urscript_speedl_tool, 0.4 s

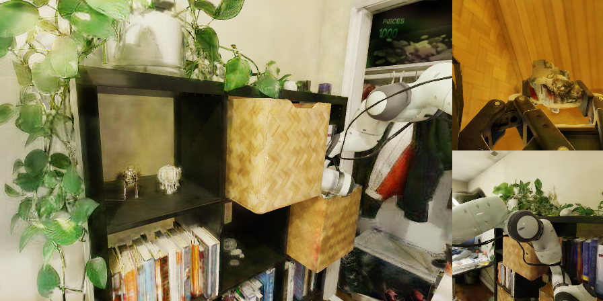R 427 568 899, -27 92 -29, 88 36 32, 51. Camera 646, 1 18 98, 100 -3 0

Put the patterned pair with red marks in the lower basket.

speedl(in_tool([0.001, 0.001, 0.000, 0.00, 0.00, 0.00]), a=5)
rq_move(206)
